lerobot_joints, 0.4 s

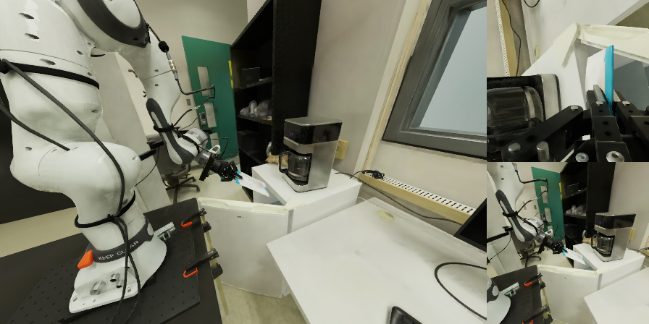R joints 55 13 -10 -148 -83 124 59, 419 166 279, 67 -53 -52, -50 20 -84, 5. Camera 224 -382 642, 34 84 -42, 91 -40 -7
{"j1.pos": 55.1, "j2.pos": 12.8, "j3.pos": -9.9, "j4.pos": -147.7, "j5.pos": -83.5, "j6.pos": 124.3, "j7.pos": 59.0, "grip.pos": 6}

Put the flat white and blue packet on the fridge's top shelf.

{"j1.pos": 55.2, "j2.pos": 19.5, "j3.pos": -7.7, "j4.pos": -140.6, "j5.pos": -80.6, "j6.pos": 129.4, "j7.pos": 54.6, "grip.pos": 0}
